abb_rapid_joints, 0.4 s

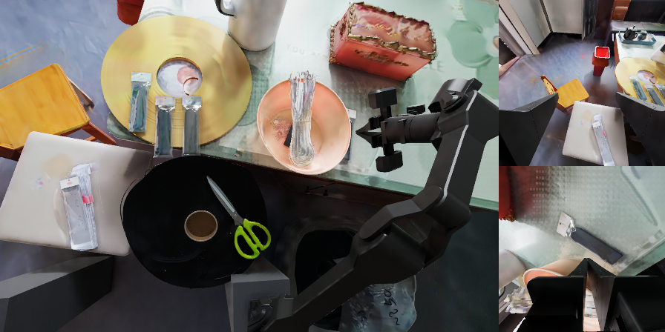R joints -38 141 134 -77 -21 37, 430 -562 76, 29 24 -93, -91 -24 -34, 0. L joints 1 69 74 -44 -1 1, 351 314 287, 78 2 -63, 1 -100 -2, 86. Camera 230 -192 602, 20 -14 -97, -3 -99 14
T_ROB_R: MoveAbsJ [-38.2,141.4,133.9,-77.3,-21.4,36.6], vmax, fine, tool0;
T_ROB_R: g_MoveTo 0.0;
T_ROB_L: MoveAbsJ [1.2,69.0,73.8,-43.9,-0.6,1.3], vmax, fine, tool0;
T_ROB_L: g_MoveTo 86.0;

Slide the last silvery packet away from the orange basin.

T_ROB_R: MoveAbsJ [-37.7,144.2,134.4,-76.5,-20.8,45.3], vmax, fine, tool0;
